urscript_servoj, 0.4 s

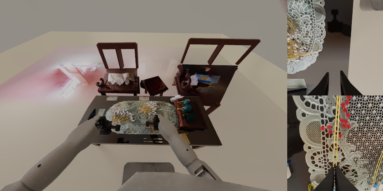R joints -6 -10 30 82 75 -28 81, 457 -68 42, 0 0 -100, 100 -1 0, 2. L joints -8 53 -20 -111 -41 27 80, 377 337 174, -1 0 -100, -100 2 1, 17. Torso joints -415. Base. Camera 158 59 914, 63 0 -78, 1 -100 0
servoj([-0.0980, -0.1787, 0.5256, 1.4362, 1.3058, -0.4973, 1.4120]) # right
rq_move(250) # right
servoj([-0.1386, 0.9183, -0.3465, -1.9377, -0.7235, 0.4763, 1.4015]) # left
rq_move(207) # left
set_torso([-0.415])
set_base([0.000, 0.000, 0.0000])

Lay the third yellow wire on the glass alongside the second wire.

servoj([-0.0436, -0.1856, 0.5499, 1.5028, 1.3333, -0.5397, 1.4218]) # right
rq_move(255) # right
rq_move(205) # left
set_base([0.000, 0.000, 0.0002])
